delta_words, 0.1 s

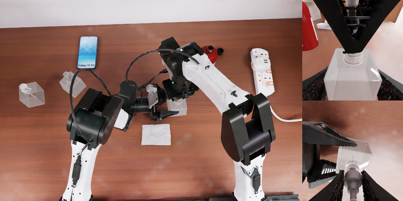R 86 802 353, 1 100 -2, 95 -1 31, 23. L 74 858 349, 99 14 7, 8 -2 -100, 60. Camera 899, -1 92 39, 100 1 0

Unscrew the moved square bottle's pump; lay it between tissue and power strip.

R up 35 away 1 tipaway 4 ccw 3 tipleft 2 close 11 L right 0 close 8
